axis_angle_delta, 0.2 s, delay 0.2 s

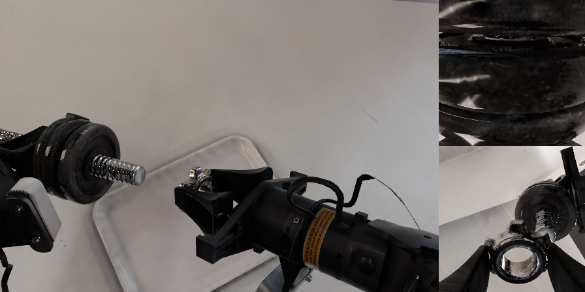R 288 21 187, 40 84 -37, -68 54 49, 46. L 343 219 150, 90 -32 -29, -35 -16 -92, 23. Camera 92 -18 647, 48 5 -88, 11 -99 0

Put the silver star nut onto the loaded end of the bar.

right position: 1.2 2.6 3.7; rotation: 0.14 -0.73 0.67 21.0; gripper: 3.4
left position: 0.3 -0.5 2.1; rotation: -0.51 -0.84 -0.19 5.4; gripper: 0.0
